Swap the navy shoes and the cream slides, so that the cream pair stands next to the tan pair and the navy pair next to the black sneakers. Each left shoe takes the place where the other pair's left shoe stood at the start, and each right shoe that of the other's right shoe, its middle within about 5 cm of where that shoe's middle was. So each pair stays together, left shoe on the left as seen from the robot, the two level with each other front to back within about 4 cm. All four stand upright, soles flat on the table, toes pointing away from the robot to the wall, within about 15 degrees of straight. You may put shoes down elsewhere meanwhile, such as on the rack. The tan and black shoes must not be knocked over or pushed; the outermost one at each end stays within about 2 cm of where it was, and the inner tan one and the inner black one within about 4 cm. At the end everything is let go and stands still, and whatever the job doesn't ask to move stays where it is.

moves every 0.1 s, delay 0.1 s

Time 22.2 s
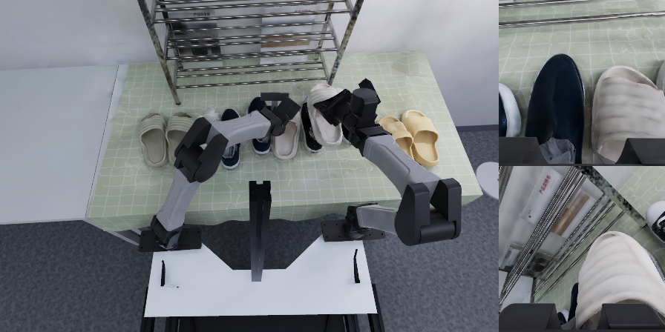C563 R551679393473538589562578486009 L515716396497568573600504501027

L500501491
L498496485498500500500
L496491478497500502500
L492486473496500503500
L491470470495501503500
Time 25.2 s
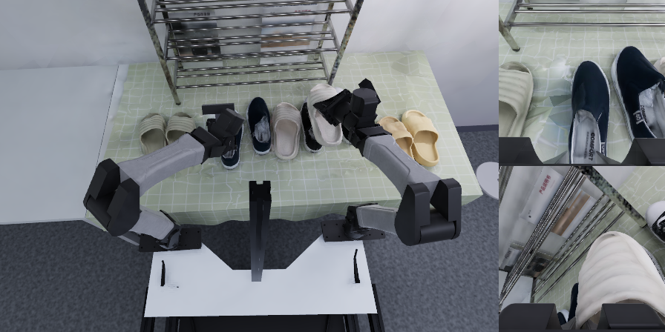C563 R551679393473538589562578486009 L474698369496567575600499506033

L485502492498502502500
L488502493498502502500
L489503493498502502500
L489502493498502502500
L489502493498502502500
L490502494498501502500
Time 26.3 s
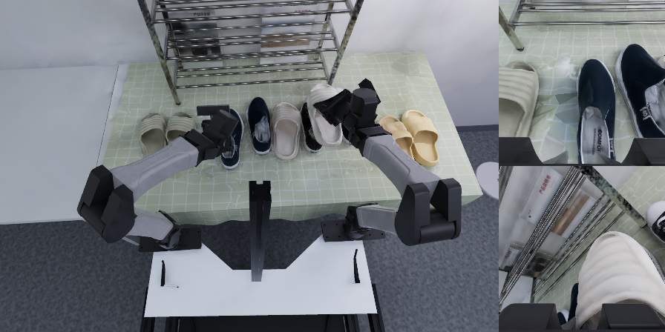C563 R551679393473538589562578486009 L470698368496567574600501504033

L498501498
hold
hold
hold
hold
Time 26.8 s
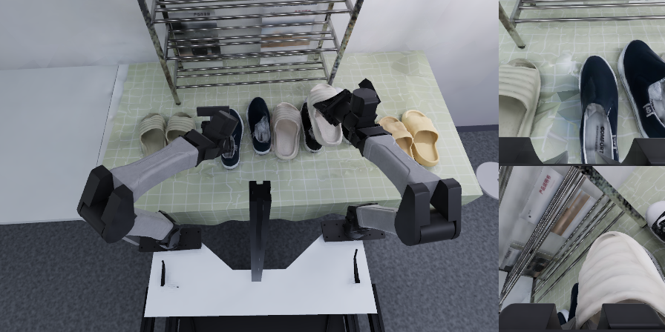C563 R551679393473538589562578486009 L470698367496568573600502504033

L504507509502501498500
L507515516503502497500
L506525521503502497500
L507530524502502498500
L508529524502502498500
L509524524503502498500
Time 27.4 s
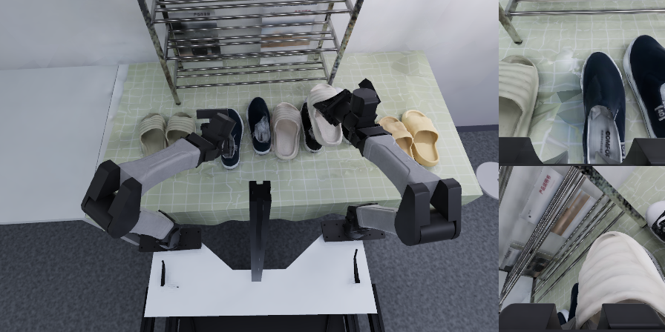C563 R551679393473538589562578486009 L468707371495569572600502505033

L510519524504502498500
L510517524504502498500
L507517521502502498500
L505518519501501499500
L505514514
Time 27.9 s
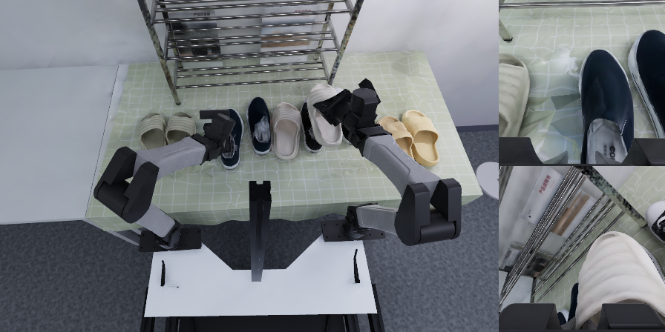C563 R551679393473538589562578486009 L468714377496569573600501504033

L506510510
L506504508
L506503507
L505504506
L504504505
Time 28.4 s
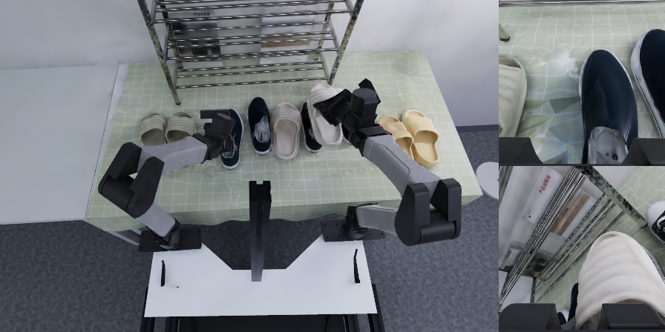C563 R551679393473538589562578486009 L469716378496568573600501504033

L503503504501501500467
L502501502501500500467
L501499501500500500480
L500499500500500500493
L500500500500500500493
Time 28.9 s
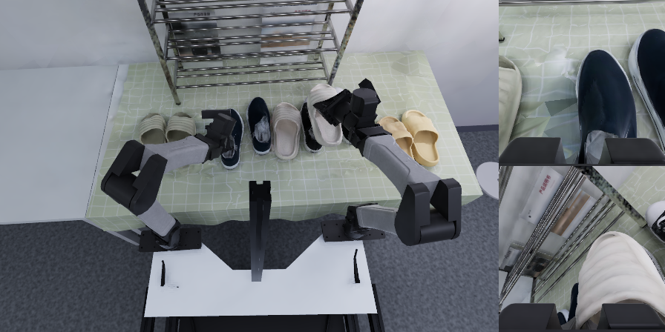C563 R551679393473538589562578486009 L469717379497568573600501503007

L500499500500500500493
L497492496498500501493
L495485492496500503493
R493500501500504500491 L494471491495500503493
R486499502501507500491 L493458490495500503493
R472498500501506501491 L495446493
R465497499501505502491 L498436498
R465496500501505502491 L502432504504499497493
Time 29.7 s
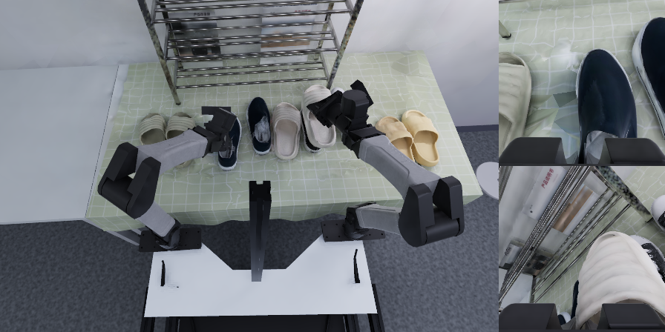C563 R542680391473538589563577486009 L467709375493575566600507502007

R465496502501505502491 L504430507507501495493
R465495504501506502491 L504431507507502495493
R463490506502506502491 L504431506507503495493
R474486508504505503491 L502442506507502495493
R473485508504505503491 L489450506508502495493
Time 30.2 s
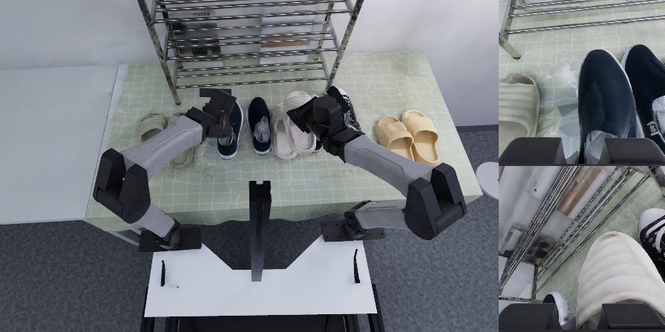C563 R527682387473540588564576485009 L469694378496574568600506499007

R469488506503505503491 L475457505507501495493
R459487506503504503491 L466457506507501495493
R453487503503503503491 L461462506508501495493
R456488503503504503491 L461469504508503496493
R459490503502504503491 L461477502507504496493
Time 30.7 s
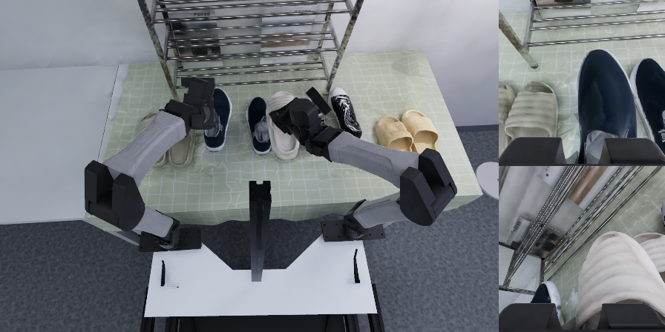C563 R510680385472539588564576487009 L455685380497572569600503501007

R474492505502504503491 L476482500506504497493
R473493505501504502491 L478483503507505497493
R469494503501504502491 L475482505508505497493
R458494501501503502491 L467481505509505496493
R467495499 L473478507510503497493
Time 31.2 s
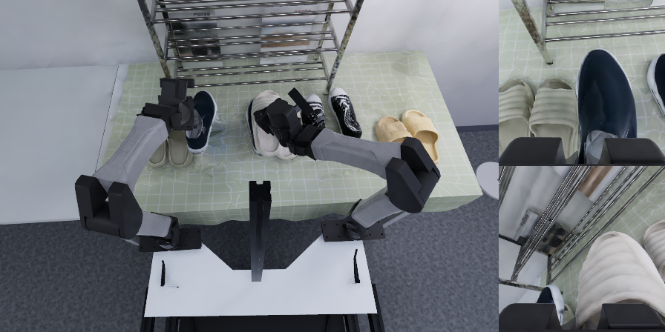C563 R497679383472537589563577488009 L441687378498575566600502500007

R470497500500503501491 L476476509511503497493
R470498502500504500491 L476476510512505497493
R461498502500504500491 L470478510512505497493
R468500499 L474477509512503498493
R469500498 L475477510511502499493
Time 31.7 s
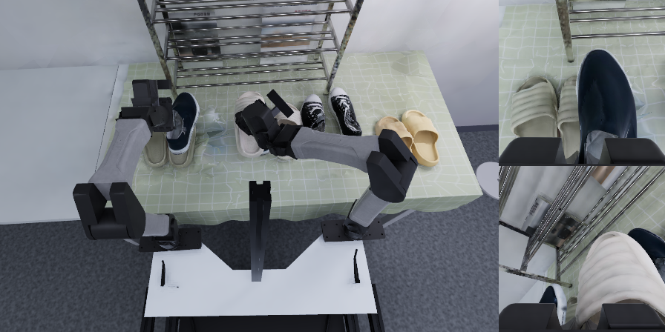C563 R482678381471536589563577489009 L425688378497575566600501503007

R469500499 L475477511511503499493
R460499500500503500491 L468478511511502499493
R468501498 L473478512511501500493
R468502497500501501491 L481479513510501500493
R467503499 L488480515510502500493
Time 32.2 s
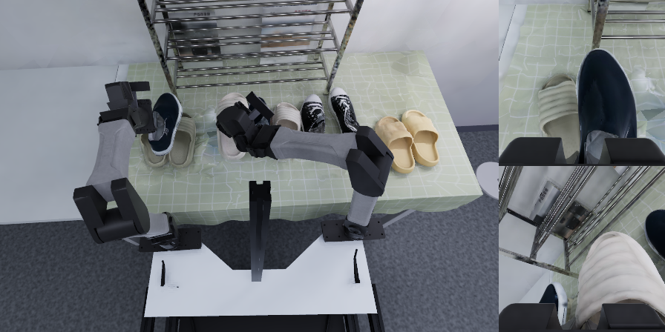C563 R470677379471536588563577489009 L413688377496574567600500506007

R459502501500502502491 L487481515510502499493
R467502499 L487479515510501500493
R473510497 L492477515510501501493
R479515499 L499476515510502501493
R477517500 L501475516510502500493
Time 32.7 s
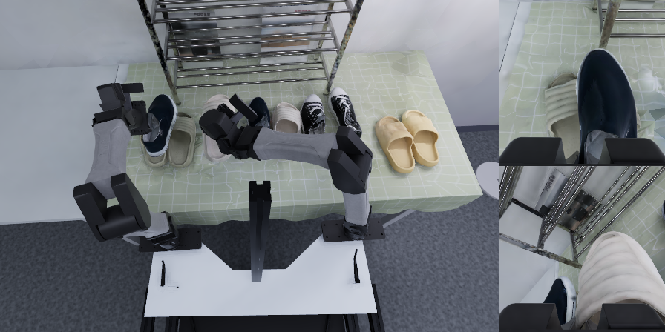C563 R458677378470535589561578490009 L410689376497575567600499506007

R478518498 L501475516510502500493
R481514498 L501475515510502501493
R484510499500501500491 L500477514510501501493
R487507501 L500482511508501501493
R488507501 L500489505505501500493
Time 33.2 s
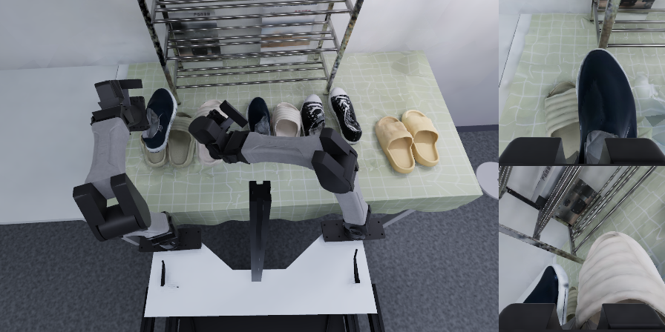C563 R452682377470536588562578489009 L410685380498570571600499504007

R488508500 L501493501
R487509499 L501495499
R487510499 L500496498
R489507499 L499496498
R492505500 L499497498
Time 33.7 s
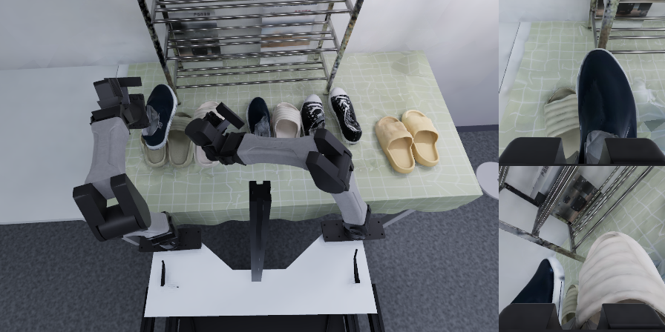C563 R450685376470536588563577489009 L410684381499569573600499503007

R493503501 L499498498
R494502501 L499499499
R494502501
R494502501
R494503500 L500502499
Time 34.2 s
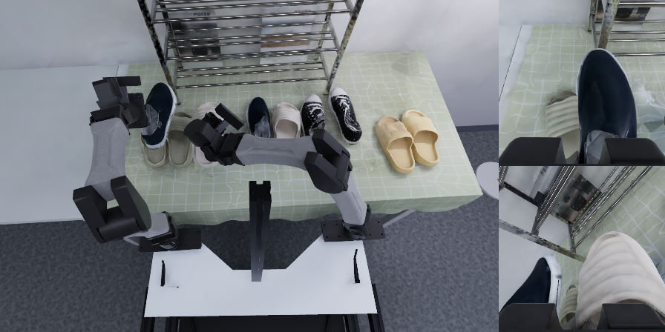C563 R449685376471536589562578489009 L410682381498568574600499503007

R497502500 L500503498
R498501500 L500503498
L500503499
L501503499
L501503499
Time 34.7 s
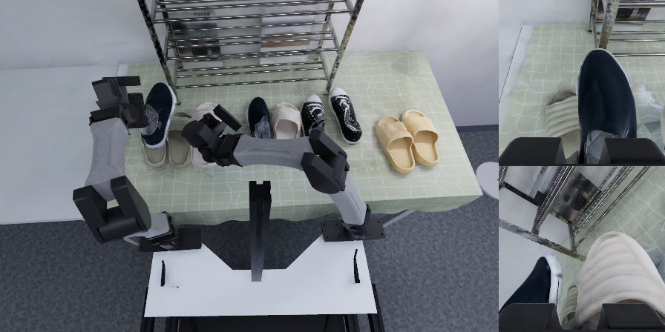C563 R448685376471536589561578489009 L410682381498568574600499503007

L501503499
L501502499
R498511500500498500491 L501502499
R495520500501497500491 L501502499
R495533500 L500502499
R496544499500497499491 L500502499
R499547498499497498491 L500502499
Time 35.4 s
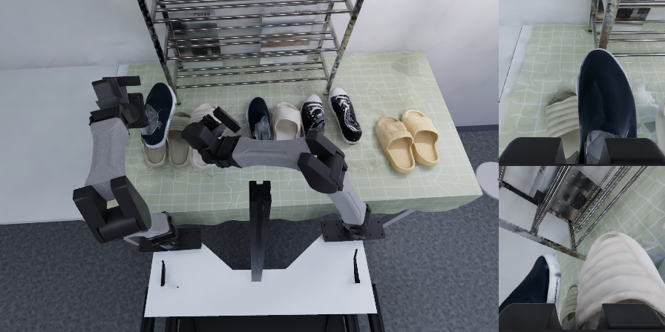C563 R447691377471535589561579489009 L410682381498568574600499503007

R499542498500497498491 L500502499
R499532498500497500491 L500502499
R498524499501497502491
R498522499501497502491
R498524498501497502491
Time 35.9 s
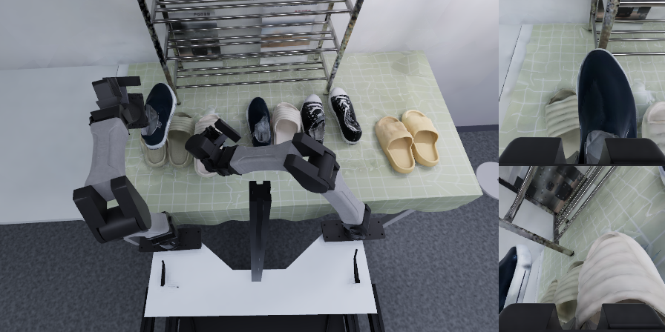C563 R447703377472537589563577488009 L410683381498568573600499503007

R500528498500497500491
R502531497500497498491
R500525497499497498491
R498517497500497498491
R493509497
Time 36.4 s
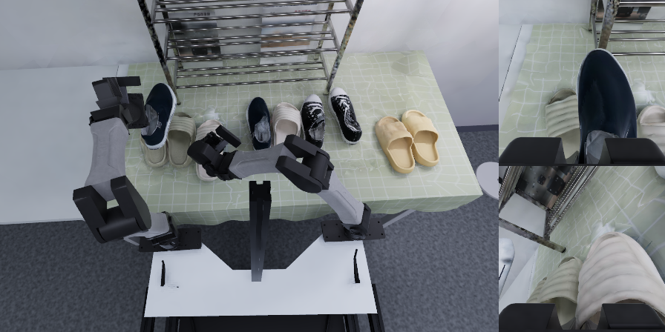C563 R447712377472537588564576488009 L410683381498568573600499503007

R487502497501497501491
R486499498501497502491
R488499497501497501492
R493499497500497501491
R494499497500497501491
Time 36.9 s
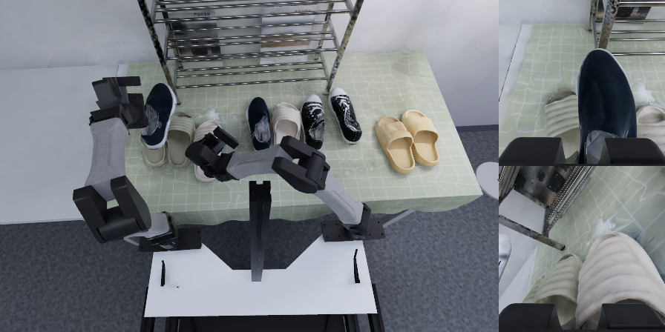C563 R445713377472537589564576488009 L410683381498568573600499503007

R495500496500497501532
R494500496500497501532
R495500497500497501528
R496500497500497500507
R498501499
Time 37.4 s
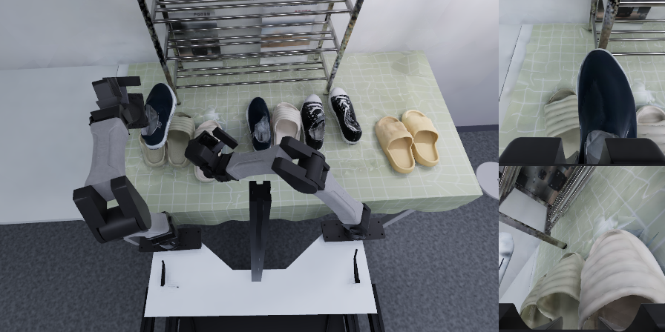C563 R444712376470537588563577489042 L410683381498568573600499503007

hold
R500502500
R504497495
R507492490500501498500
R510486484
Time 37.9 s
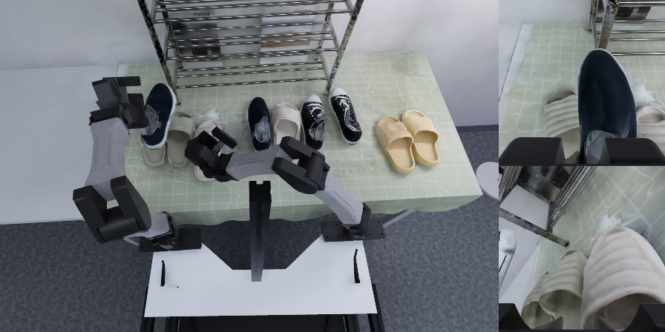C563 R443712375469537588563577490042 L410683381498568573600499503007

R513481480499502497500
R516470478499502497500
R517459479499503498500
R517438483500504501500
R516426486501505501500
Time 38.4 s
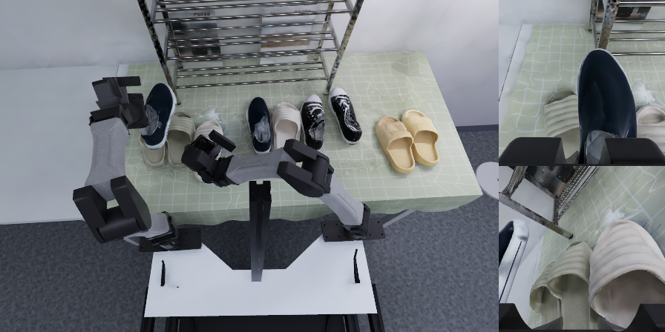C563 R443705367467538586565575492042 L410683381498568573600499503007

R529434495502507500500
R540444503503508499500
R549460507503509498500
R557483510502509495500
R562501514501510492500
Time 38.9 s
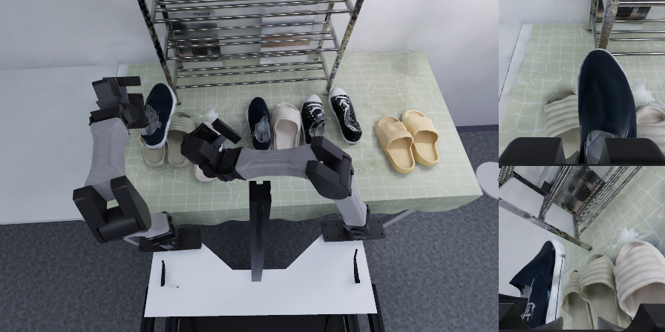C563 R450685365467533588562578493042 L410683380498568573600499503007

R565509518501510490500
R550502515502509493500
R547493514503508496500
R547488513504507498500
R555489514505508498500
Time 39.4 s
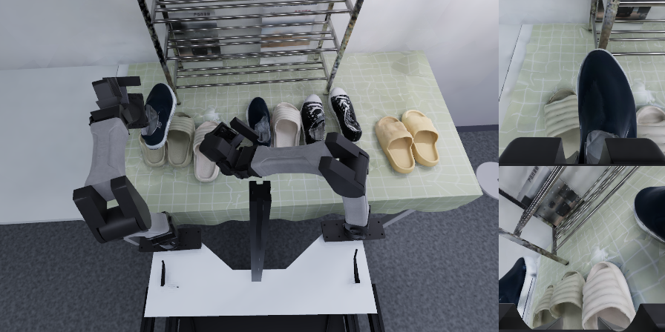C563 R465692369477537590570571488042 L410683380498568573600499503007

R546487514505508499500
R545488514505508499500
R546490513505507498500
R554493514505508497500
R545491513504507498500
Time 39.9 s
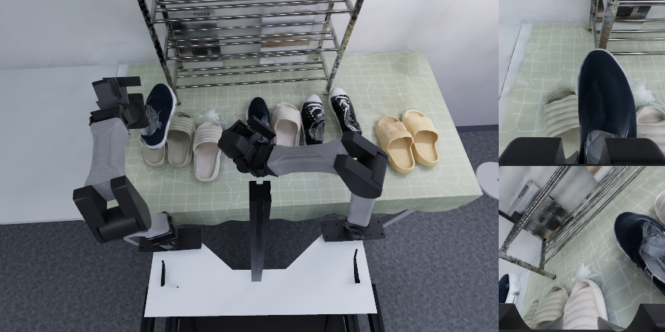C563 R481694374485536592573567486042 L410683380498568573600499503007

R544490513504507499500
R545491512505506499500
R553494512505507497500
R542493510504506498500
R540492510504506499500
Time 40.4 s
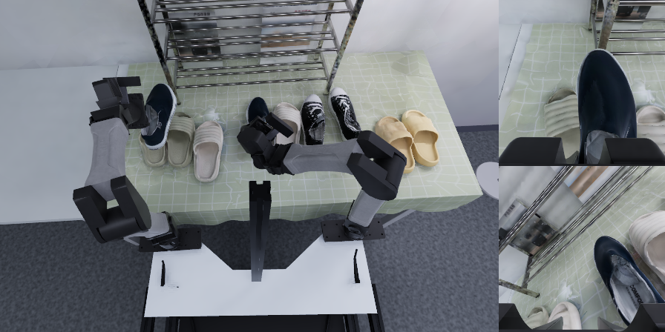C563 R497695380493534594575564483042 L410683380498568573600499503007

R542491510505505500500
R552494512505506499500
R541493509504505499500
R535497508504505500500
R531501506503504500500
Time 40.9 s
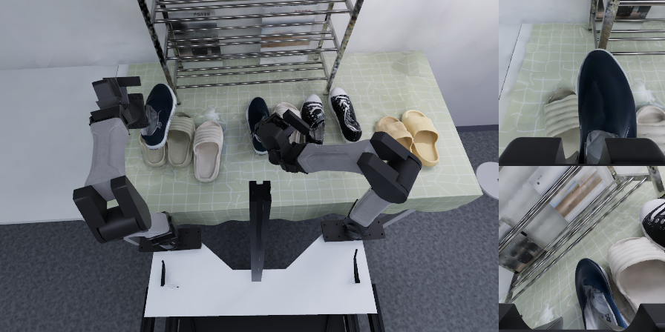C563 R510695385500530595575563480042 L410683380498568573600499503007

R534506505502504500500
R535506506502505500500
R525499503503503501500
R516500501502502501500
R511501499
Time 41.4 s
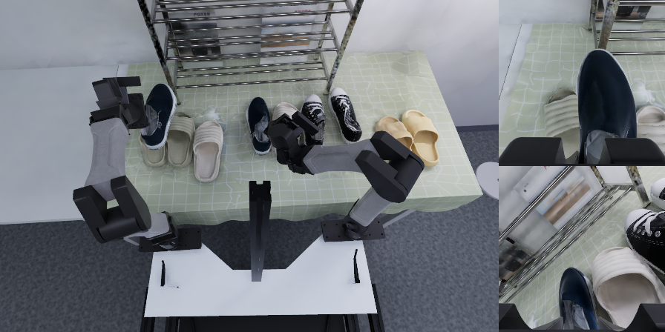C563 R518700388503530595576562478042 L410683380498568573600499503007

R511505499
R513510498500502499500
R513513498499502498500
R513515498498502497500
R514517498497502497500
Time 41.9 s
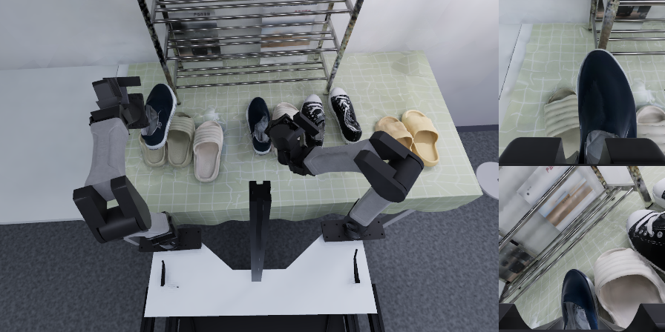C563 R518700388503528596575564480042 L410683380498568573600499503007

R514517498497502497500
R513515498497502497500
R512512497498502498500
R511510497498502498500
R512510497498502498500
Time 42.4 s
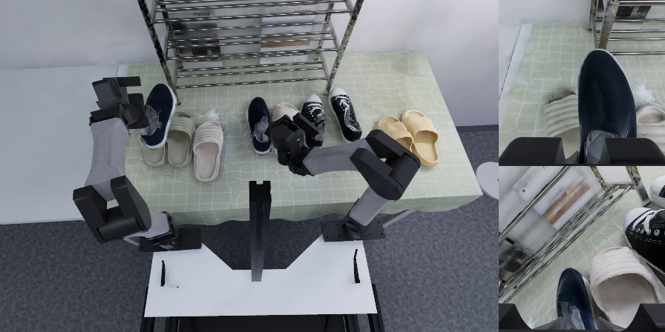C563 R518702388503529596575563479042 L410683380498568573600499503007

R512510497498502498500
R512510497498502498500
R510508497
R506504498
R502500499
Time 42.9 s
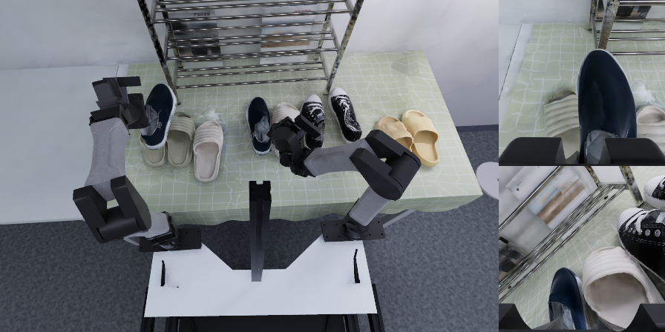C563 R521704388505530595576561477042 L410683380498568573600499503007

hold
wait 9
R500501510500500501500
R499503520500499501500
R499506529
R493508534501497502500
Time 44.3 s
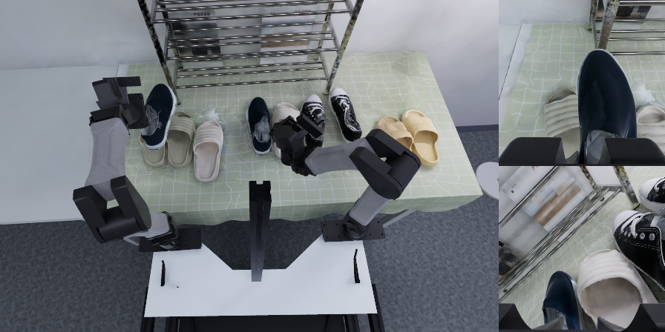C563 R524706390508531595576560474042 L410683380498568573600499503007

R487503535503496503500
R485499535504495504500
R488501529504496503500
R492505523503496502500
R492503516503496502500
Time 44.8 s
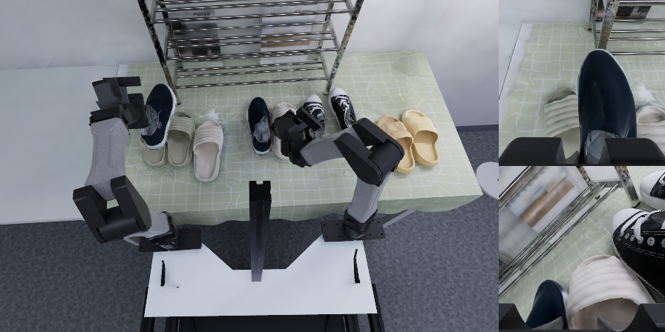C563 R525712400509533594575559472042 L410683380498568573600499503007

R490499512503496502500
R489496510503496502500
R489496509503497501500
R490496509503497501500
R490497509503497501500
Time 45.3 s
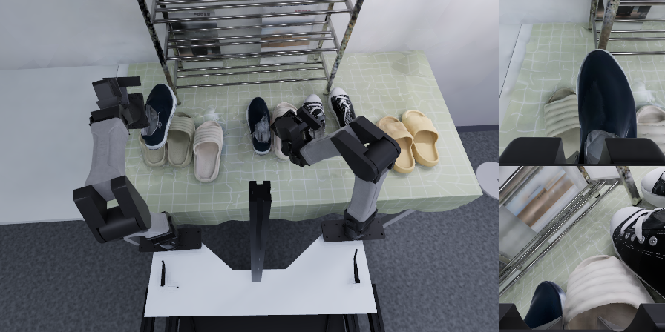C563 R525713401508532594575560473042 L410683380498568573600499503007

R491496507502497501460
R493495505502498501460
R497496503501499500473
R503503499499501499490
R503503499499501499490
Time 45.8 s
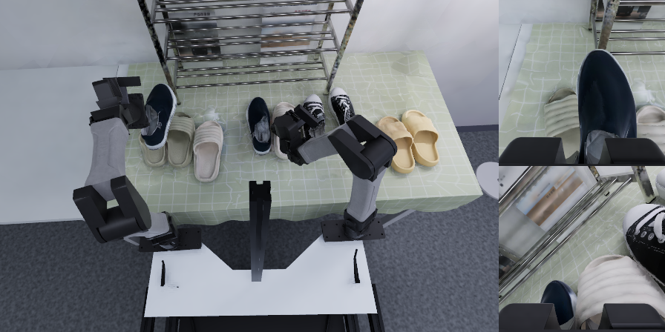C563 R522711403504530595575562477010 L410683380498568573600499503007

R503502499499501499491
R502500502498501498491
R501497504496501497491
R501488504495501496491
R502480501495501496491
R503462498496500497491
R504444496497500498491
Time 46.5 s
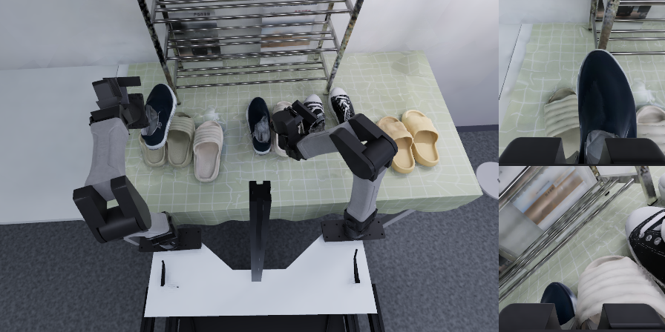C563 R522710405506535594578557473010 L410683380498568573600499503007

R504426498500502500491
R506417499502503501491
R498423491503504502491
R491433481503504502491
R482460471501503500491
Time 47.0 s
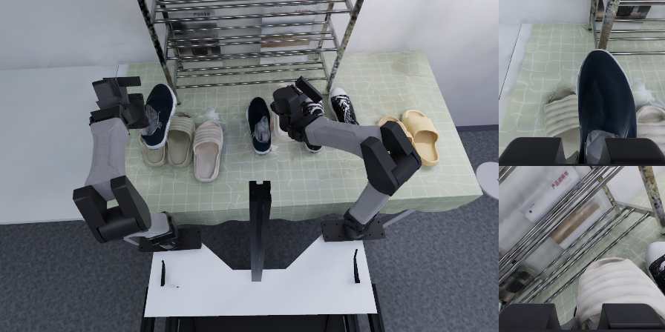C563 R520681407508530595575561475009 L410683380498568573600499503007

R473479463
R472491461
R485491472499503501491
R485488476501503502491
R481488475502503503491
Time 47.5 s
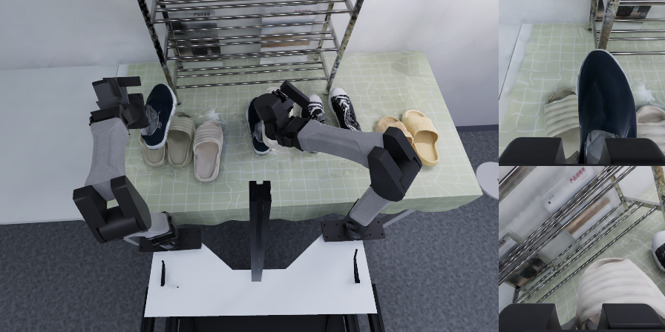C563 R509679395505532595578558476009 L410683380498568573600499503007

R476489471502503503491
R479491475501502503491
R479494476501502502491
R479498476500503501491
R475499472
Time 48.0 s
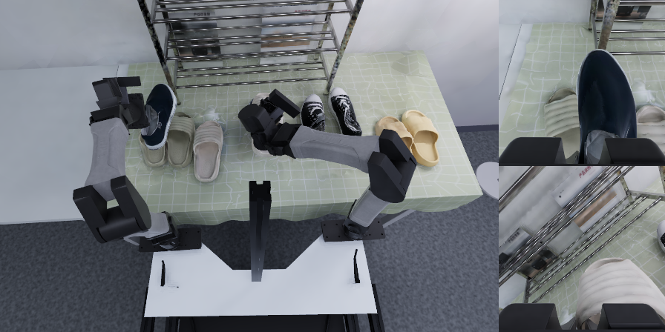C563 R499677385505531595577559477009 L410683380498568573600499503007

R479498476
R480497476501501502491
R480497477502502502491
R473496474502502502491
R477496477502501502491
